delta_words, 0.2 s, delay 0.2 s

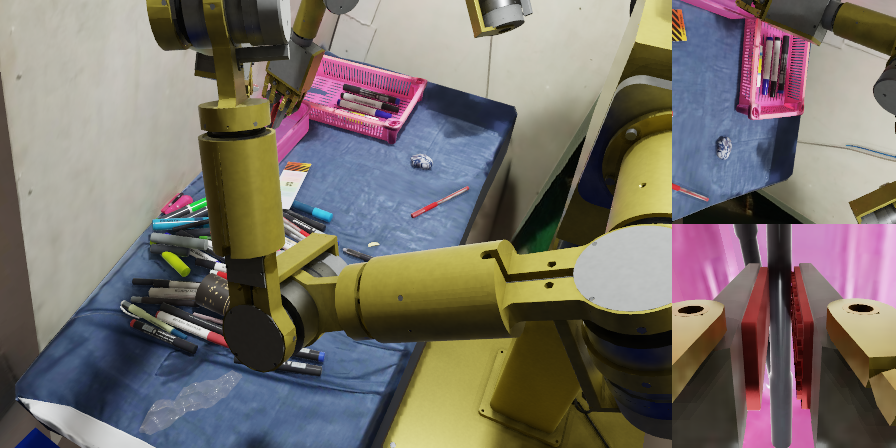R -135 812 1041, -34 94 -2, 79 27 -55, 8. L -112 456 730, 6 61 79, 16 -79 59, 82. Camera 865, 0 74 67, 100 0 0

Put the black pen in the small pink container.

R left 3 down 12 away 1 tipaway 0 close 3 L right 0 open 1
